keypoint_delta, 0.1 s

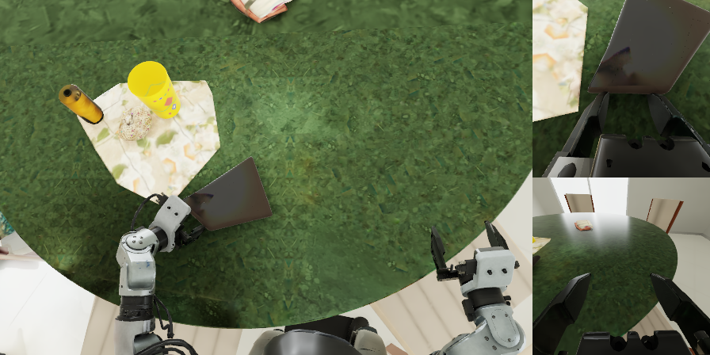R 255 707 115, -8 26 96, 100 2 8, 82. L -255 849 171, 43 77 48, 76 -1 -66, 52. Camera 866, -11 95 30, 99 11 0

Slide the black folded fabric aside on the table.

R500500500 L513502509496502499505502495
